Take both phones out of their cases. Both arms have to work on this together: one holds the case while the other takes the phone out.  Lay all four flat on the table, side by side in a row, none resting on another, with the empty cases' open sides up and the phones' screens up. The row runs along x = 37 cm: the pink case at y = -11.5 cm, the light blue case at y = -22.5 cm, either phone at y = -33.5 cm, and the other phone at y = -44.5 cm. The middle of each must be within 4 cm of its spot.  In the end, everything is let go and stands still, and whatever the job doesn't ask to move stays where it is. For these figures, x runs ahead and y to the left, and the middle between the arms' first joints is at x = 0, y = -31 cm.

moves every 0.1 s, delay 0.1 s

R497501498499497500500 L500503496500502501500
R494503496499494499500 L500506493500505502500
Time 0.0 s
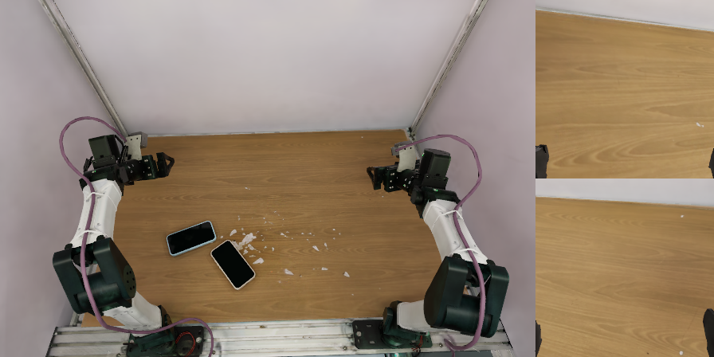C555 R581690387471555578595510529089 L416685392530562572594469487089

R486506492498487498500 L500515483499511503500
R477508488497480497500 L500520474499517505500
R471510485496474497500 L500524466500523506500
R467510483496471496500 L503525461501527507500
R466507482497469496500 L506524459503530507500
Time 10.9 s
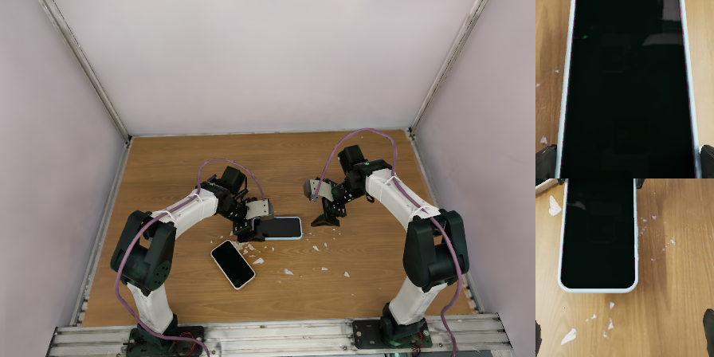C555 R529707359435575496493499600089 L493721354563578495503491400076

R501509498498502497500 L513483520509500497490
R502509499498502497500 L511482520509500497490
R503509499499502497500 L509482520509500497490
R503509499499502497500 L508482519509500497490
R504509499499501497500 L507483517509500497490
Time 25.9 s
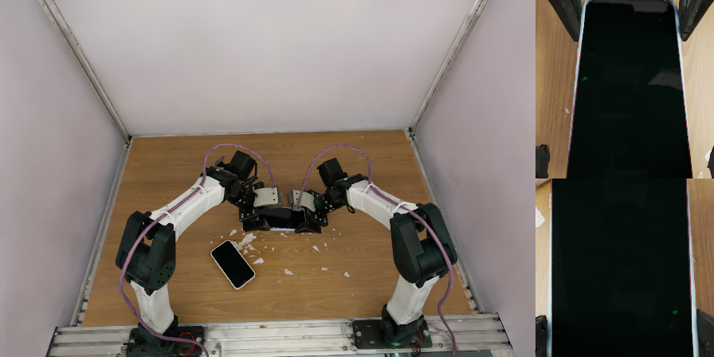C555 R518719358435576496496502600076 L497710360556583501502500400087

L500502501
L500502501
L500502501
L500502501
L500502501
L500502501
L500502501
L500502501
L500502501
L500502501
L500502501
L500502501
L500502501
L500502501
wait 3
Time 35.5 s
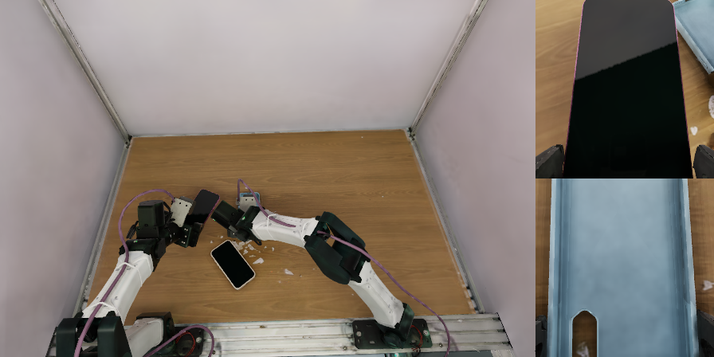C555 R478737365497585553600500506076 L439713356528570566592500460071

R500500499499500500513
R500500499499500500512
R496499501
R496499501
R496499501
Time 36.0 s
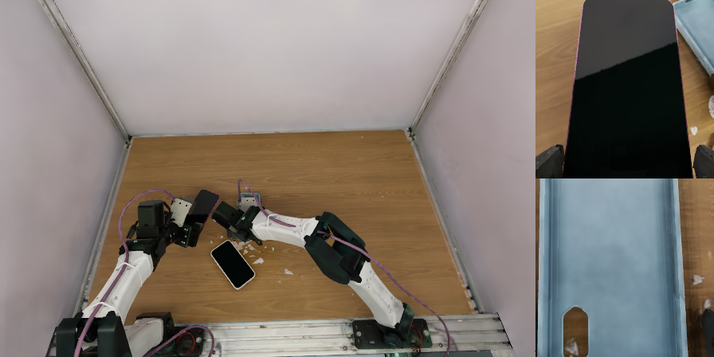C555 R480737364499586552600498505087 L439713356528570566592500460071

R495497501
R495494501501499503500
R494487502502499504500
R493480503503499505500
R492471502504499506500
R492462501505499508500
R495453498505499508500
R500445496506499508500
R515445495507498507500 L507501501500499500490
R529452494507496506500 L514502501500498500490
R529465496507496504500 L514502501500497501490
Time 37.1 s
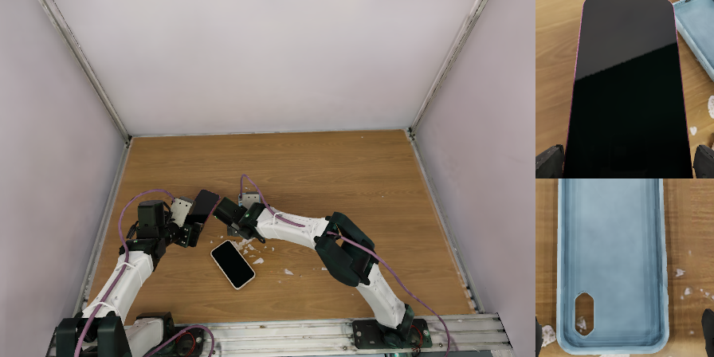C555 R482729362496586551600501506087 L440713356529570565592500460071

R529471502508495505500 L521503503500493501490
R530474509509495506500 L525503506501489502490
R537478508508494505500 L532503508502487502490
R538474509509493506500 L535505510502485501490
R534471510510492507500 L531507512502482501490
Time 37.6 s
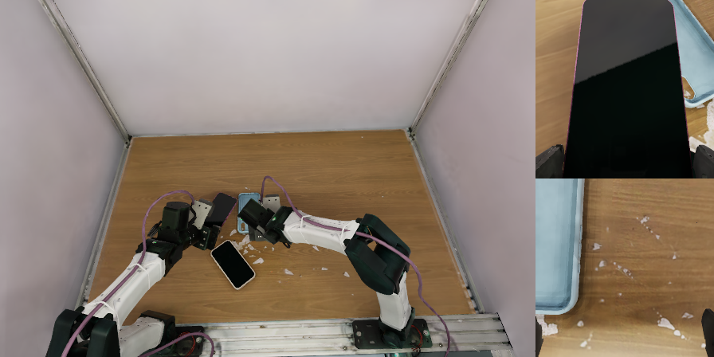C555 R499727358496586550599498512087 L454715354530572563591499458071

R533473509511492507500 L531505515503480501490
R521476510510493506500 L520498517505481501490
R521478509510493506500 L523491521507481500490
R523479509510493506500 L528485525509481499490
R533481507509492505500 L537484526510481499490
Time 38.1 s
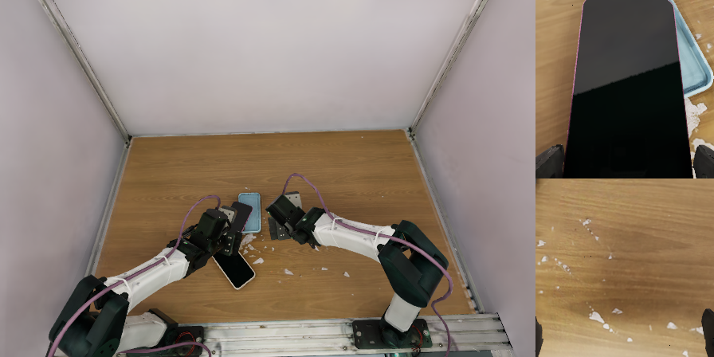C555 R513724358491585551598499519087 L467722353521576561595500467071

R526479508509494505500 L531486522509484499490
R524477510510493505500 L528488520509483499490
R524480509510492505500 L528489520509482500490
R533484506509492504500 L536490520508481500490
R526483507509494503500 L530491516507485501490
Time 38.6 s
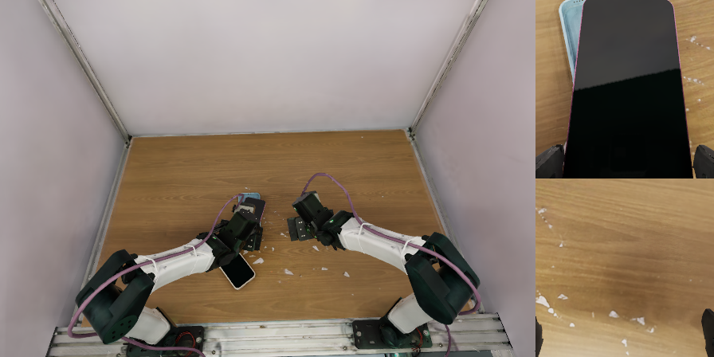C555 R527723358487585551597500525087 L482723356515574565597500477071

R524481508510493504500 L527493514507484501490
R524482507511491503500 L524495514506483502490
R534485505510491503500 L531497514506482503490
R528484507510493503500 L525496512506485503490
R525482508511492503500 L522500510506485504490
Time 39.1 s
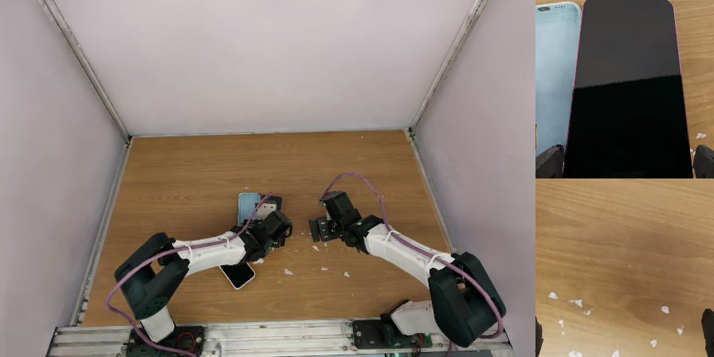C555 R542722357483584552596501529087 L499724358510574567599499486071

R523484507510490502500 L515503510506485504490
R527486505509491502500 L515505512506485505490
R521486506510493501500 L509503510507488505490
R512487505509492501500 L503504508507490505490
R506490503508493501500 L497505509507491505490
